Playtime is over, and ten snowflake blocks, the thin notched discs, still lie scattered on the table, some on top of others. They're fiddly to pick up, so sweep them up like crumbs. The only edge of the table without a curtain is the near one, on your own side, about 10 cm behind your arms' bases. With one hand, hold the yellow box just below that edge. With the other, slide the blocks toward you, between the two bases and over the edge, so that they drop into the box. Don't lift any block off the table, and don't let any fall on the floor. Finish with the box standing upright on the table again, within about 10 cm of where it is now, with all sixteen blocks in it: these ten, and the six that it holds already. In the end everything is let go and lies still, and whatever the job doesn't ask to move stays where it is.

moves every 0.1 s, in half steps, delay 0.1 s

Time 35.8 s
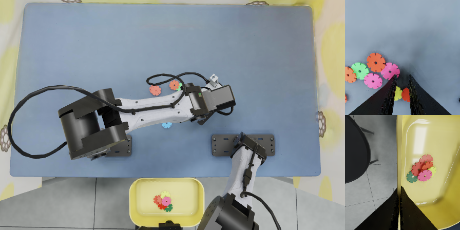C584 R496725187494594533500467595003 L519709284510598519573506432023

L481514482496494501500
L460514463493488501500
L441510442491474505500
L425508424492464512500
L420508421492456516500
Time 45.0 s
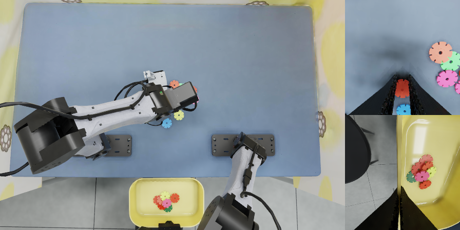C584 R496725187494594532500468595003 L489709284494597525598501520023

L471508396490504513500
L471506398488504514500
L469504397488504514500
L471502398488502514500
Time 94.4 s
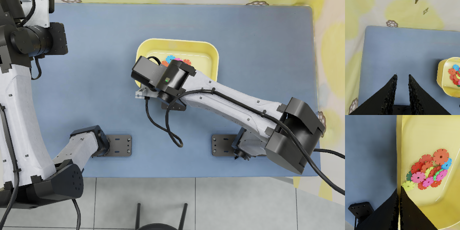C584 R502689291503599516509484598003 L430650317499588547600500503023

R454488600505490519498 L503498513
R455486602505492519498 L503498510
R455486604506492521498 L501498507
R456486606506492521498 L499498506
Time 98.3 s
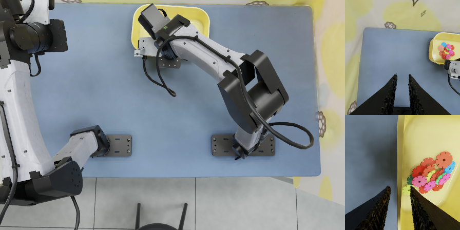C584 R497702323495598518507483598037 L430650319501588547600498501023

R496472498
R496450495
R496410488
R493374485
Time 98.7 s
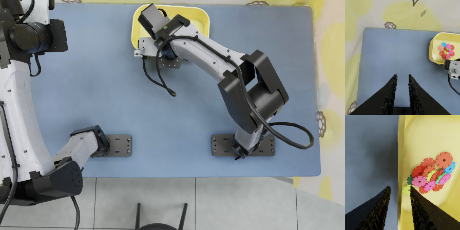C584 R497701323495598517507483598037 L430650319501588547600498501023

R494358482504502505500
R500360474504502505500
R505376468
R507392464
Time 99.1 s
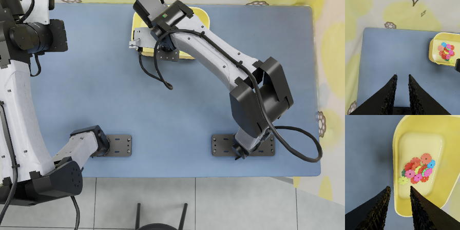C584 R495686324494598519507482598037 L430650319501588547600498501023

R506418469
R507438474
R508450478
R505452483502504503500
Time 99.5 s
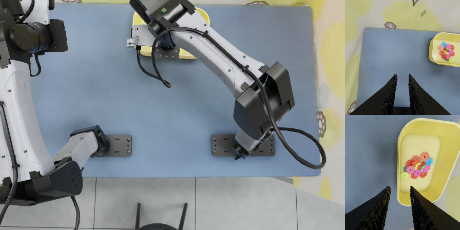C584 R496680321495599516506484599037 L430650319501588547600498501023

R500452487505504506500
R500452490507504505500
R498452491508504507500
R498452491508504507500
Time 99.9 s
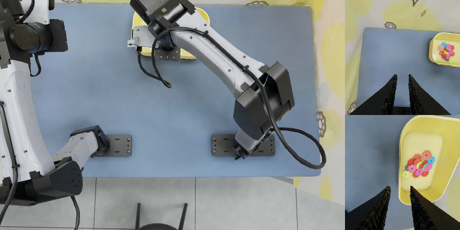C584 R496680321496599515506485599037 L430650319501588547600498501023

R498452491508504507500
R498452491508502507500
R498452491508502507500
R498456494507502505500
R498464494504502505500
R498470494
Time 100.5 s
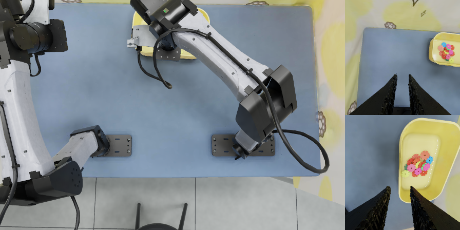C584 R496678320495598517507484598037 L430650319501588547600498501023

R498472494
R498472494
R498472494
R498472494
R496472495
R496472495
R496472495
R498472494
R498472494
R499476496
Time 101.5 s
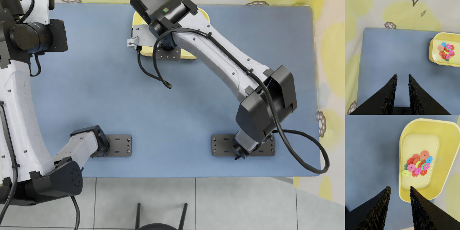C584 R496677320495599516507484598037 L430650319501588547600498501023

R499478496
R498478497
R498478497
R498478497
R499480496
R499480496
R498482497
R498484497
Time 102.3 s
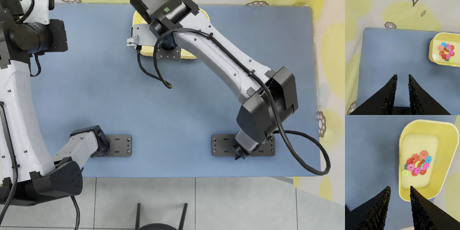C584 R496676320495598517508484598037 L430650319501588548600498501023

R498486497
R498488497
R498488497
R498488497
R498488497
R498488497
R499488498
R499490498
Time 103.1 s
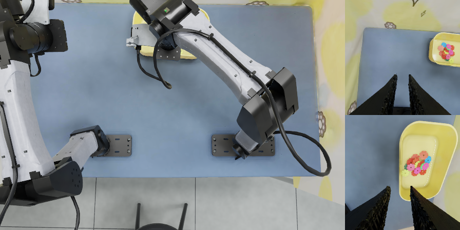C584 R496675320494598517508483598037 L430650319501588548600498501023

R500494500
hold
hold
hold
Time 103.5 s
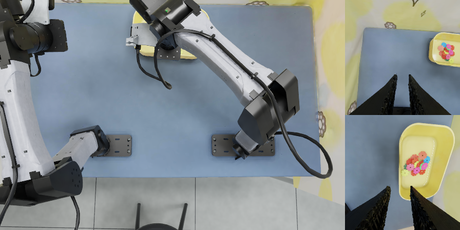C584 R496674320493598518508483598037 L430650319501588548600498501023

hold
hold
hold
hold
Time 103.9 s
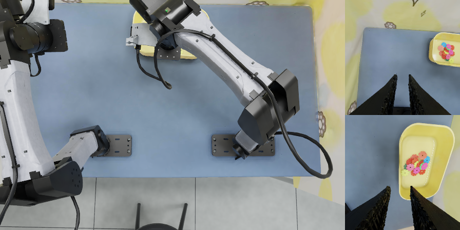C584 R496674320493598518508483598037 L430650319501588547600498501023

hold
hold
hold
hold
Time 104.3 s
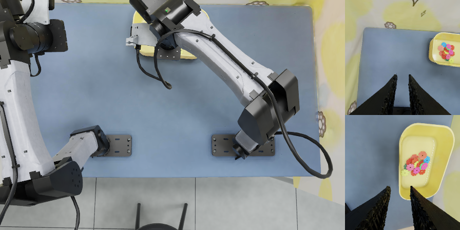C584 R496674320493598518508483598037 L430650319501588547600498501023

hold
hold
hold
hold
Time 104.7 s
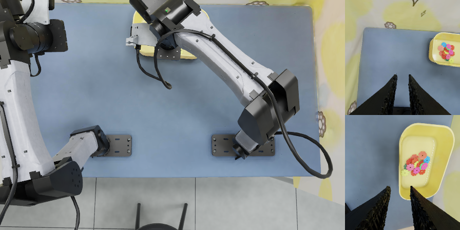C584 R496674320493598518508483598037 L430650319501588547600498501023

done
